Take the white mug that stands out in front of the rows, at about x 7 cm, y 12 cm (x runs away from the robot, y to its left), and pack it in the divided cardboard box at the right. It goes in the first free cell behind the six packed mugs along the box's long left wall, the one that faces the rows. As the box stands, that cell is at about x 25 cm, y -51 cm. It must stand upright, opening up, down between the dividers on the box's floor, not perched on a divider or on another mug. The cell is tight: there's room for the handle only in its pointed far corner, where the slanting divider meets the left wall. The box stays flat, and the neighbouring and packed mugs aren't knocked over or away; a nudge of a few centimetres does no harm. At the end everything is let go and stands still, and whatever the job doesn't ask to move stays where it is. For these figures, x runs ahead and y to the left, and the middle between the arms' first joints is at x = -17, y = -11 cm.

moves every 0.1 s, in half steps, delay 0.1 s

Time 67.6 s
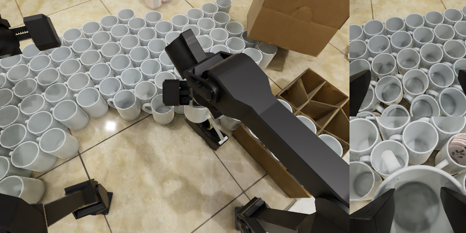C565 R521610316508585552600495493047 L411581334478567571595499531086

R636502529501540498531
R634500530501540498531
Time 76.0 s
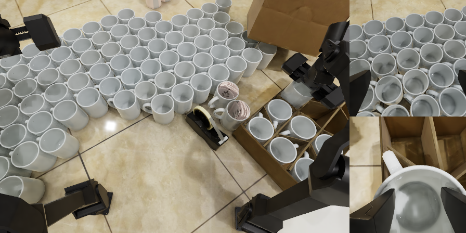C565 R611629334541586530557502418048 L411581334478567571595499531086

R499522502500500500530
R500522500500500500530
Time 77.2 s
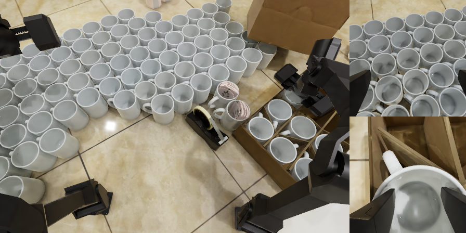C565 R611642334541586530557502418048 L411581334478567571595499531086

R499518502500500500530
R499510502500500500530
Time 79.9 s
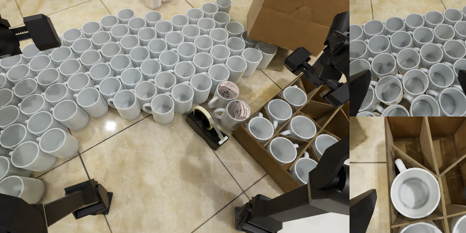C565 R607620331542586530557501418084 L411581334478567571595499531086

hold
hold
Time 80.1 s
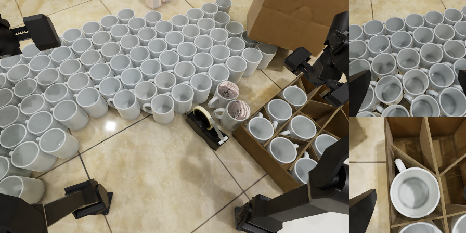C565 R607620331542586530557501418084 L411581334478567571595499531086

hold
hold
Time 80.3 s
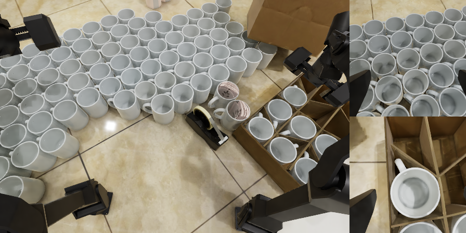C565 R607620331542586530557501418084 L411581334478567571595499531086

hold
hold
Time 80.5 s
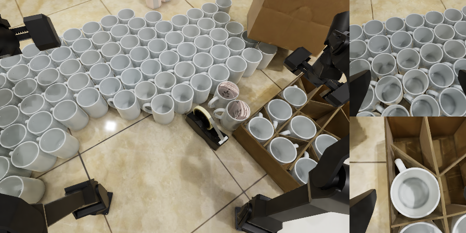C565 R607620331542586530557501418084 L411581334478567571595499531086

hold
hold
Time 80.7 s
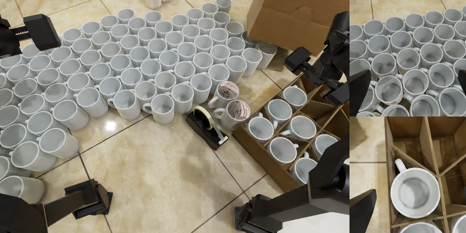C565 R607620331542586530557501418084 L411581334478567571595499531086

hold
hold
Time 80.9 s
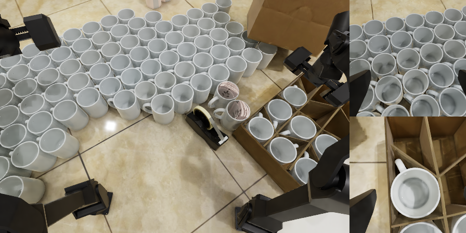C565 R607620331542586530557501418084 L411581334478567571595499531086

hold
hold
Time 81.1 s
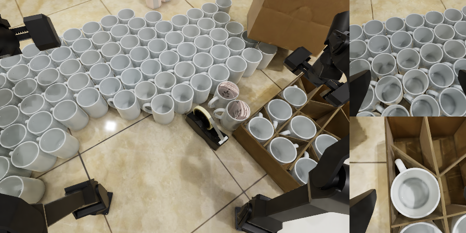C565 R607620331542586530557501418084 L411581334478567571595499531086

hold
hold
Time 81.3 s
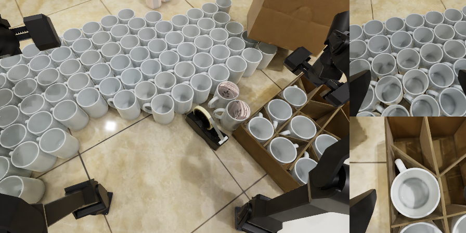C565 R607620331542586530557501418084 L411581334478567571595499531086

done
